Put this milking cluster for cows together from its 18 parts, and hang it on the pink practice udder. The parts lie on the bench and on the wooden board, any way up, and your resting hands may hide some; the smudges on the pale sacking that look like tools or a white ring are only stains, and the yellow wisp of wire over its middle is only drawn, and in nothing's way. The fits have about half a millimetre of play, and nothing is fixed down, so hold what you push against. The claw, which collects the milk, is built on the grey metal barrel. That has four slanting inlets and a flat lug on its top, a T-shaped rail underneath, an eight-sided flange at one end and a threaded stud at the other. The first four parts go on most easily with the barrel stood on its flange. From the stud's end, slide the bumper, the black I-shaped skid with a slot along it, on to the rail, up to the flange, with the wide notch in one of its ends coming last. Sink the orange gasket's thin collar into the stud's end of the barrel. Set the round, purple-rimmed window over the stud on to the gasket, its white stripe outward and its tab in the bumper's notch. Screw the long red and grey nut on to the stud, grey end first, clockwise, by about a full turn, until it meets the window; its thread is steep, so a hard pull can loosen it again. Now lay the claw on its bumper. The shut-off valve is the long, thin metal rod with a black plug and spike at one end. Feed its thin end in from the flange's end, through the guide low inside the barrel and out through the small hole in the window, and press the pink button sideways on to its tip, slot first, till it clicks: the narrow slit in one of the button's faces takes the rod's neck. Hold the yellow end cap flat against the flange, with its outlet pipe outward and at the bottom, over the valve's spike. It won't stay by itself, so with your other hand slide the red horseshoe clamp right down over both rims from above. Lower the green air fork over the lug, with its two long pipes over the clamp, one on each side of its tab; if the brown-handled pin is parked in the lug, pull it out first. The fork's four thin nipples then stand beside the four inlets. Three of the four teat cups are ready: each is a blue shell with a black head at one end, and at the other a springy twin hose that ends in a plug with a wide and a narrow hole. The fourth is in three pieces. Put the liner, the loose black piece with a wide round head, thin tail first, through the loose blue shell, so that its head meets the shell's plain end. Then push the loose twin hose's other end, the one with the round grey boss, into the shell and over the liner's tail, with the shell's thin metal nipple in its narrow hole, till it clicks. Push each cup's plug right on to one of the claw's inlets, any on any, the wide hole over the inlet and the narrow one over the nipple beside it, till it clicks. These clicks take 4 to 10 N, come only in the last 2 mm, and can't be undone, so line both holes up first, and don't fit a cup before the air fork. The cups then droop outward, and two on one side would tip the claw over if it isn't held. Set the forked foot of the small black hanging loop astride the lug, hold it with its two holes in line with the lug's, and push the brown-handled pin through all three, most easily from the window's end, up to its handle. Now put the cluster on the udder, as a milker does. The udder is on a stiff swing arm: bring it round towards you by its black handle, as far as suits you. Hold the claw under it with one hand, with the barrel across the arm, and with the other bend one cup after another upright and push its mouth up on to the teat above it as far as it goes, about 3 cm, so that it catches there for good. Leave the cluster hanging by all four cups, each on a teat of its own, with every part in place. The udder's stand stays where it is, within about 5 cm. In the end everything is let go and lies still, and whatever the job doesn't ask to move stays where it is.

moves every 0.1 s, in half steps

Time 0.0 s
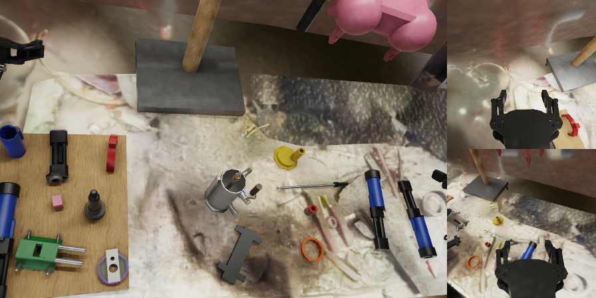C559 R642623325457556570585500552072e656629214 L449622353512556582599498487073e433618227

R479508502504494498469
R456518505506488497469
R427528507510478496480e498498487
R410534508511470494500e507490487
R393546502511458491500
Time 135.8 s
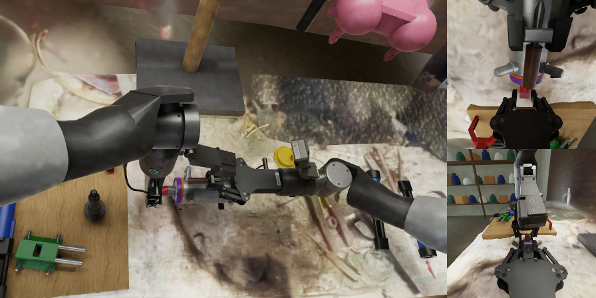C559 R531655317401500489489500599018e643608281 L510673313501600500513500401029e452570270

hold
hold
R500500500500500500514
R500500500500500500512
R500500500500500500510
hold
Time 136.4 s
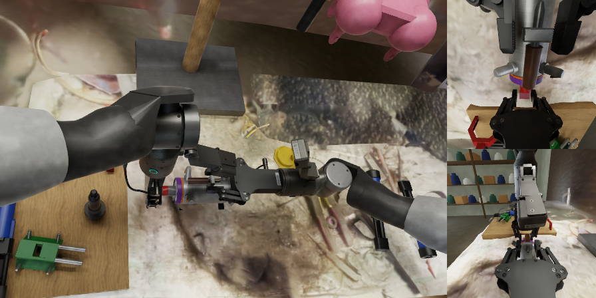C559 R531655317401500489489500599028e644607281 L510673313502600500513500401029e452570270

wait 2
R513500501 L500488500
R526500502 L500474500
R545498510500502494500 L496460502501504501500
R555494514500502489500 L493452504501510501500
R560486527498506468500 L485460513504530504500
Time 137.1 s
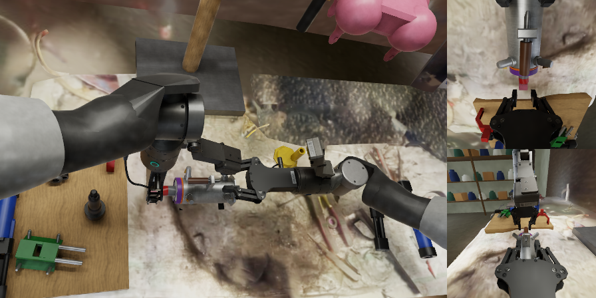C559 R541655319401508490490502600029e649603278 L509666313501600501506500400029e452565269

R560484533498508451500 L478470517507546507500
R563474538502510446500e556426470 L473474516507552510500
R560480535500510445500e542440471 L473474516507554510500
R559480540499510446500 L475476518509554508500
R557484538500508448500 L475476518509552508500
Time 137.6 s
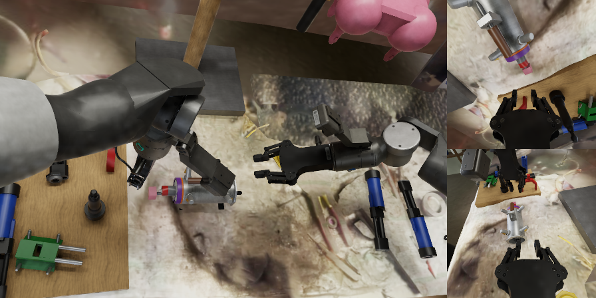C559 R557654328417556497502508600029e659586274 L504660318497600508458506409029e453555266

R560492538499508446500 L473476516507552510500
R562498537499510446500 L473476516507552510500
R559502537500508445500 L473476516507552510500e477496481
R559508534499508443500e471474530 L473476516507552510500e473504479
R560512538497510445500e461480538 L479476516506550506500
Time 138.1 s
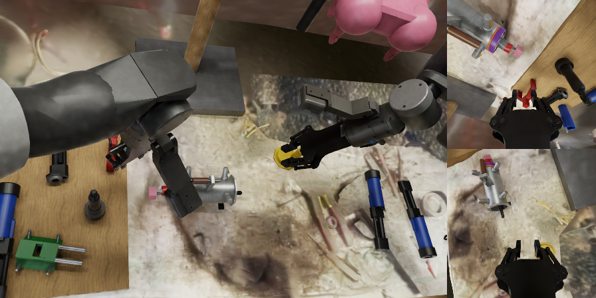C559 R574656336456590501514506599029e655576279 L497654322495598517420506440029e449552262

R556514540497510448500 L478476515507552507500
R552516536499508452500 L475474518509552508500
R546518530499506458500 L476476516506552508500
R539518523499506466500 L478478515506544506500e470518479
R532516519498506473500 L478480515506538506500e467524479
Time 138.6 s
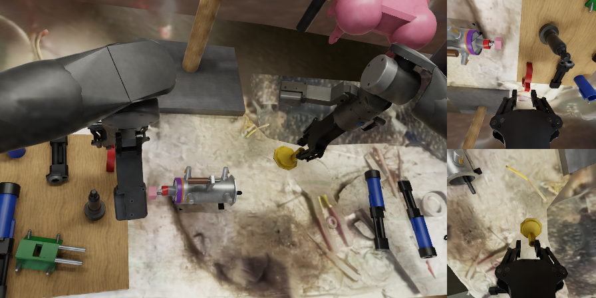C559 R586661343492600501522501598029e643571287 L492649326497597524402502483029e444552257

R521510512498504482500 L487486510504530504500
R513506510500502489500 L493488510504524501500
R504502504 L493492507504514501500
L494492506501506501500
L499494501
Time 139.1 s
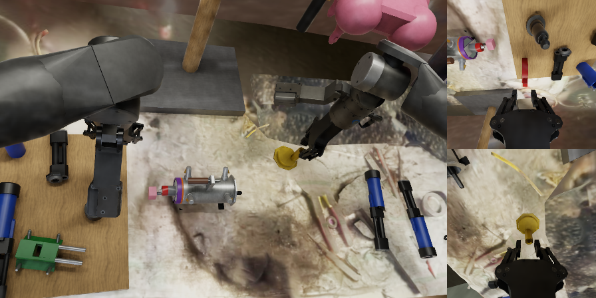C559 R589662345499600500523500597029e639570290 L490647327499597526400500498029e441554255

L499496504e494510497
L500496503e493510499
hold
hold
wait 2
R501508501
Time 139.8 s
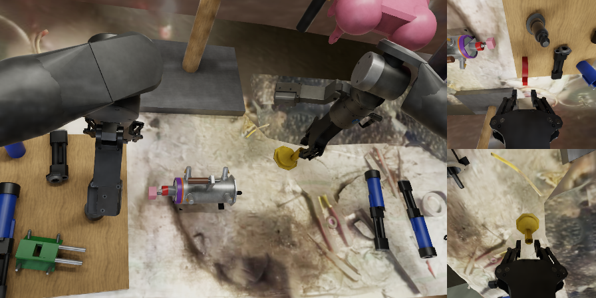C559 R589662345499600500524500597029e639571290 L490647328500597526400500498029e441555255

R500516503
R500528503503500500500
R500534503
R500536497
R500534500
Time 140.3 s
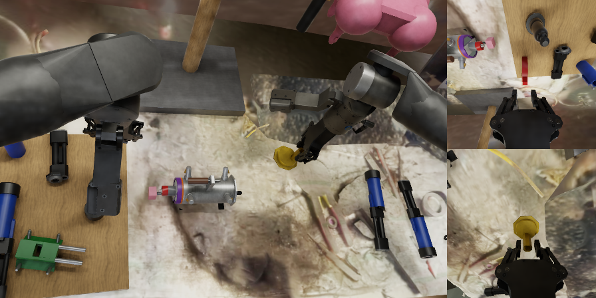C559 R589669346500600502524498597029e639574290 L490646328499597526400500498029e441555255

R497528500
R496524499
R497516497
R499510499
R497504500
